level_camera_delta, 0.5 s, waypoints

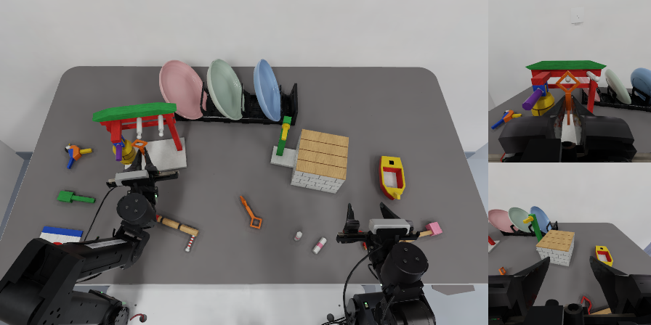R 289 690 231, -3 34 94, 100 1 2, 73. L -254 708 385, -15 0 99, 99 0 16, 9. Camera 880, 1 89 45, 100 -1 0

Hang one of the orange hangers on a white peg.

R499500500500500500501 L498501517500500500491
